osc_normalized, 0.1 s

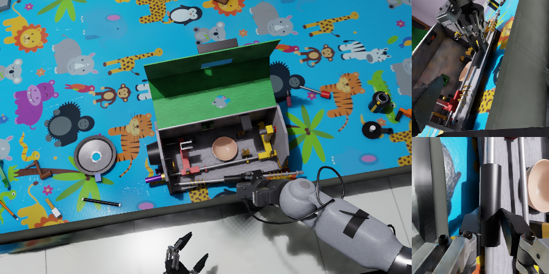R 451 -85 276, 49 31 -82, 87 -6 49, 23. L 280 70 306, 67 -74 -11, -52 -35 -78, 99. Camera 105 84 1605, 35 -6 -93, -17 -99 0

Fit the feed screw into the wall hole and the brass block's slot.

[0.007, 0.012, 0.006, 0.012, -0.001, 0.013, 1.00, 0.000, 0.000, 0.000, 0.000, 0.000, 0.000, -0.99]
